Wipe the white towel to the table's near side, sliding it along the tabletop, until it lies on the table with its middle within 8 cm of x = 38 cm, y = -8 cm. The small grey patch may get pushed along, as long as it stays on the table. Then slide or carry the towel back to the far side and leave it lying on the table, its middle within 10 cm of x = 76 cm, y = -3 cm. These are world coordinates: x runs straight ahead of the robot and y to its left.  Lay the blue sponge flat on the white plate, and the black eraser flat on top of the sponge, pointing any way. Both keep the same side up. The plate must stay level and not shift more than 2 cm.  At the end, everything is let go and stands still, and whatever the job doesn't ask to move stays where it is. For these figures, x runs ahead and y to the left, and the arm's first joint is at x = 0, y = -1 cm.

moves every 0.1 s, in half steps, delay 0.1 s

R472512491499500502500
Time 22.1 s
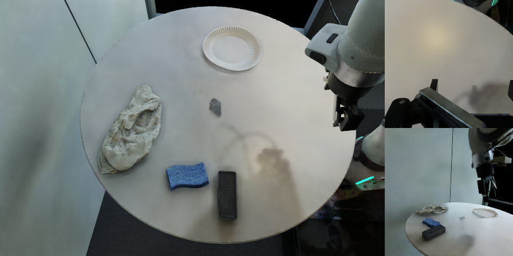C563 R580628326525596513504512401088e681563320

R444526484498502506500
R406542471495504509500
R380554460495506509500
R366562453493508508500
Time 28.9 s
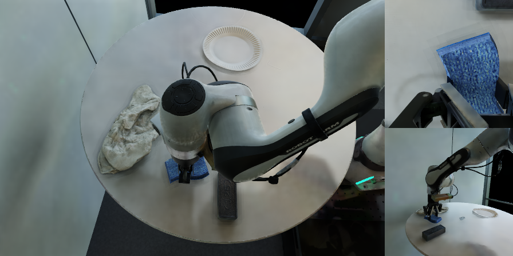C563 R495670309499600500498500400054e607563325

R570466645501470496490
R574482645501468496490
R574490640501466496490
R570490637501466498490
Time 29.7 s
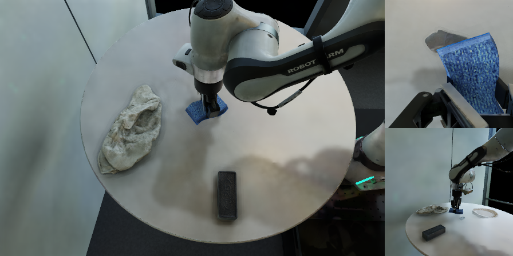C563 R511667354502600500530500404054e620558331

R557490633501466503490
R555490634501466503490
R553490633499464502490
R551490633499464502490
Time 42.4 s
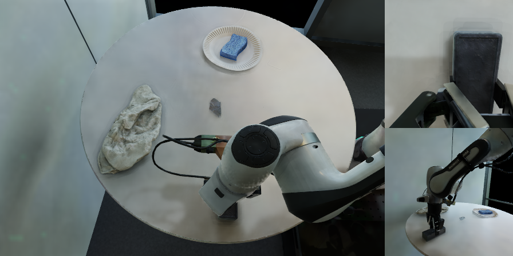C563 R522678286500600500600500494047e623557319

R501472509
R502442520
R503426562500504500490
R504412602501506504490
R508420640502512507490
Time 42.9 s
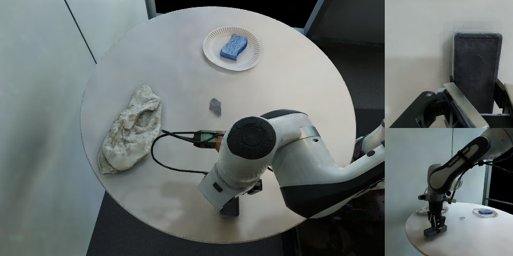C563 R523673292503600500600497493047e626556320

R514434654502514507490
R523454659503516505490
R528466657503518505490
R527474654503518505490
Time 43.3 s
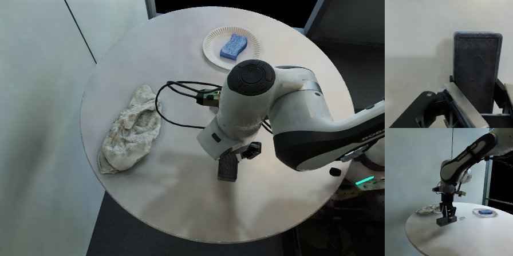C563 R524667316502600500599498483047e633555323

R527474652503518505490
R525474654503516505490
R525472654503516505490
R524472656504516506490
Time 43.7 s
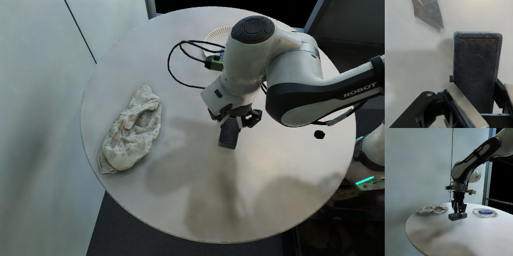C563 R527666339502600498596498473047e635554325

R524472656505516504490
R522472657505516504490
R519470660508516503490
R514470661508516503490
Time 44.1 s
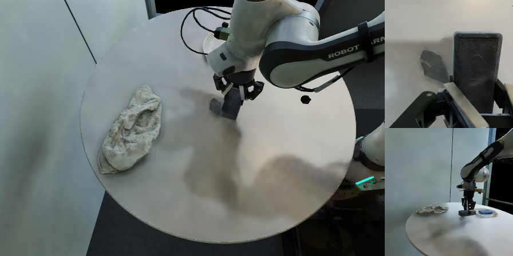C563 R531665361501600497593498462047e636555328

R509472663506516500490
R507476664506516500490
R506478666507516498490
R505482668507516498490
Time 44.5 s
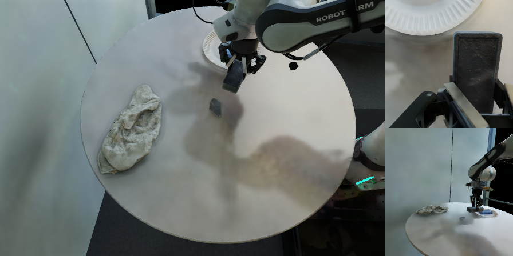C563 R534662384499600497588499453047e633555332

R505482668507516498490
R505488668507512498490
R503494668505510497490
R501518650505506497490
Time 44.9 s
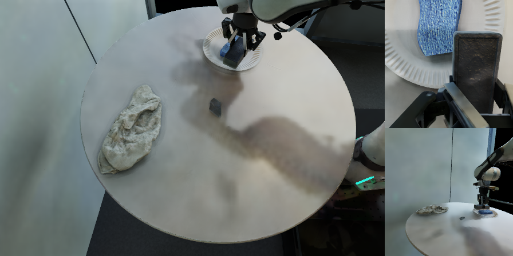C563 R537662408500600499584500445047e626557338

R496540632
R490548587
R484546554
R481524532
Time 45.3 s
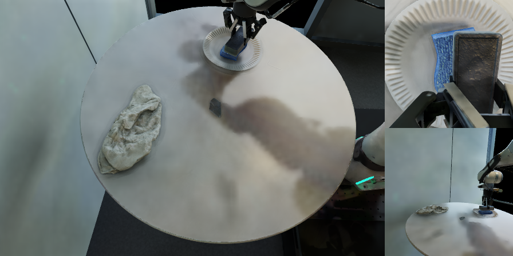C563 R539670422502600498582497444047e619561344

R481504519504498506490
R484488518504498506490
R484480516506498506490
R486482516506498506490
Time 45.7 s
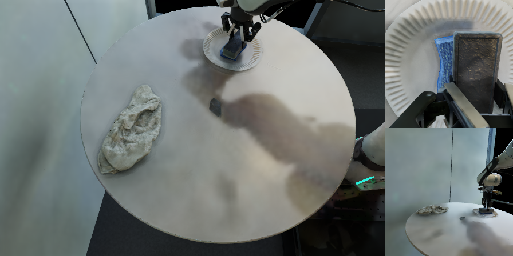C563 R538673422502600498583497444047e616562346

R489484515505498504490
R492486512505498504490
R495490509
R500494506
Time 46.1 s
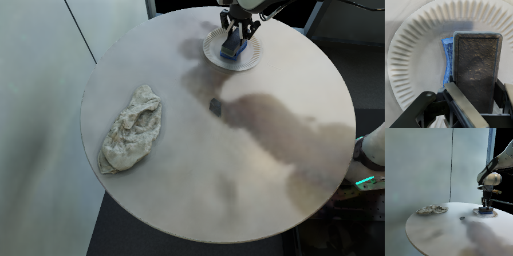C563 R536671424500600500583500444047e616562346

R504498501
R504498499
R503498499
R503498497
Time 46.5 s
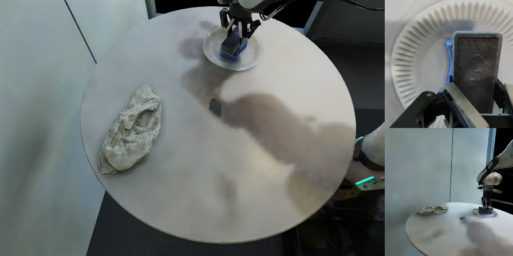C563 R536671425500600500583500444047e616562346

R503498497
R503498497
R503500497
R503500497
R503502497
R503502497
R503506497
R503512499
R503510499500500500540
